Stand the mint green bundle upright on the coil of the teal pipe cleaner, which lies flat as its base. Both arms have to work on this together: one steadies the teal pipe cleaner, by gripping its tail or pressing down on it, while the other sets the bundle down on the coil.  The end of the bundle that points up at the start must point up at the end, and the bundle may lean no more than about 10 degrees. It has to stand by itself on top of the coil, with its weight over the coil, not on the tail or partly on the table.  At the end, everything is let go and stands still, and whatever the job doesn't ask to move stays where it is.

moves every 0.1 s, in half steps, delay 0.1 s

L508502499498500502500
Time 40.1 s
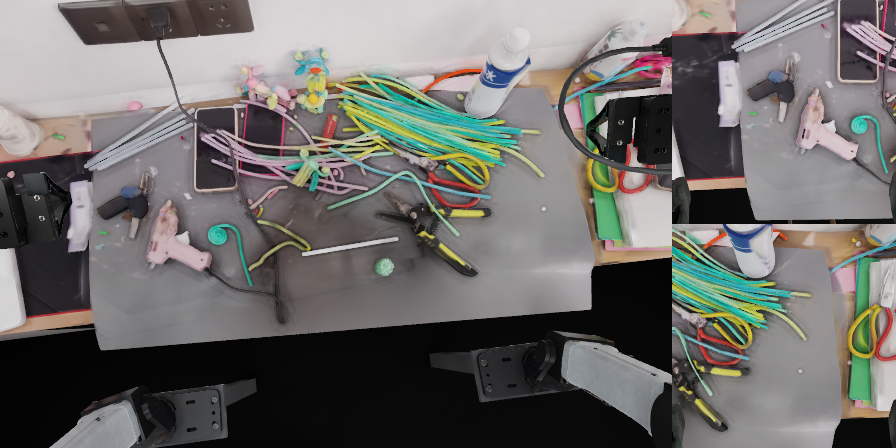C574 R590620315494588548600501510098 L414621292496589545599499511098

L518506499
L541514498493498503500
L557520494492494501500
L578524491490488501460
L589528488488484500460
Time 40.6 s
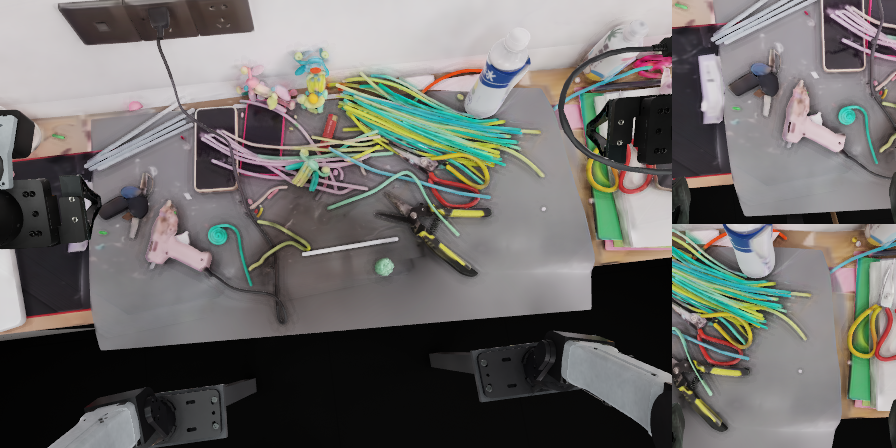C574 R590620315494588548600501510098 L423624292498591541600499506088

L603536486486480500480
L609544485484476500500
L619556489480472499500
L626566492478468499500
L634574493478468499500
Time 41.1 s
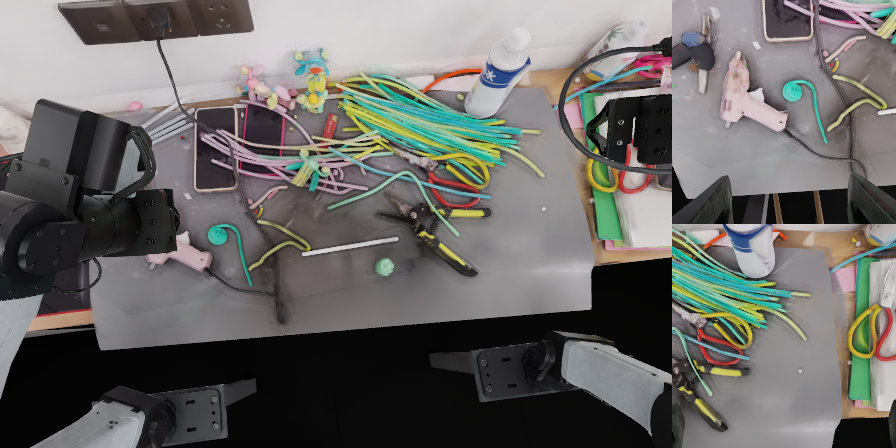C574 R590620315494588548600501510098 L447632290499595532600500505057

L639576491478468499500
L642578494478468499500
L648578497480470495500
L651570501485472492500
L652566497484474488500
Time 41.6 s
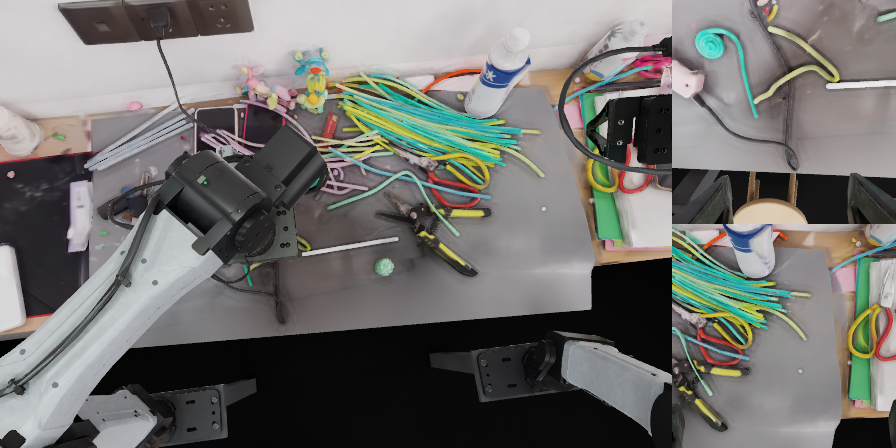C574 R590620315494588548600501510098 L480652287493599510599505515057

L646566497484476488500
L640568496482478487500
L626566494482482487500
L616564494484484488500
L596556493485486490500
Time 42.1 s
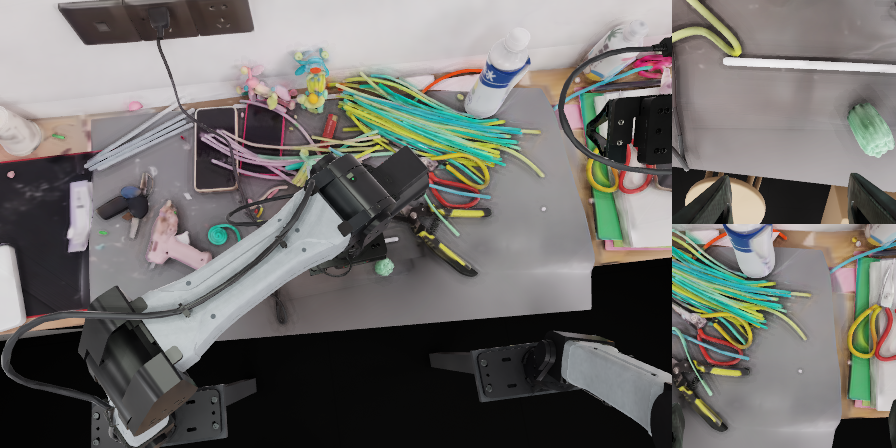C574 R590620315494588548600501510098 L507669286496600498597505524057

L584550494487488490500
L563534497491490491500
L549524499493492491500
L533510499497494493500
L526502500499496494500
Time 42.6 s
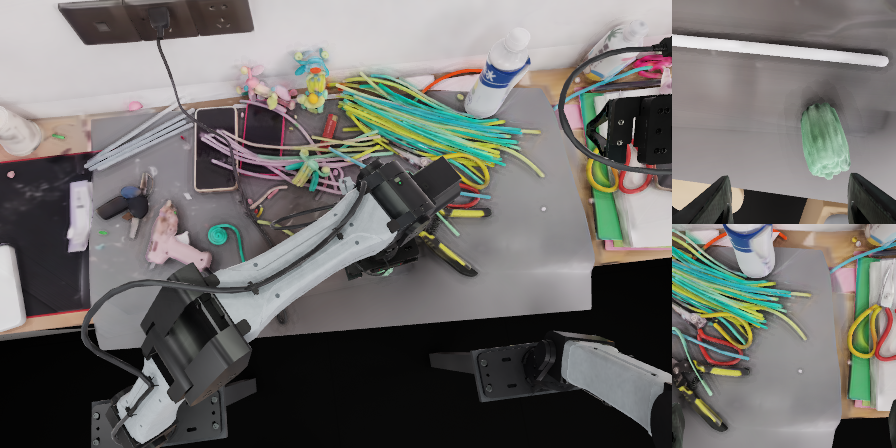C574 R590620315494588548600501510098 L518678285498600491596505528057

L522498501501498494500
L520498501501498494500
L518498503
L516498500
L514498502
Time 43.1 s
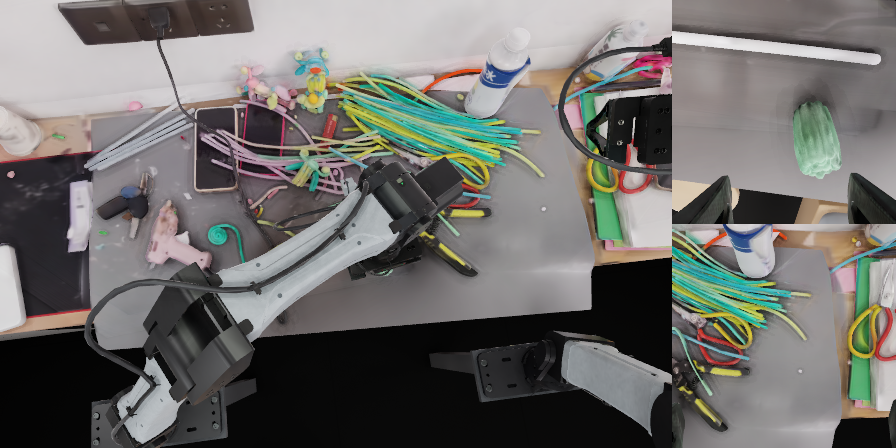C574 R590620315494588548600501510098 L519678285500600491596503529057

L510500499
L504502501
hold
hold
hold
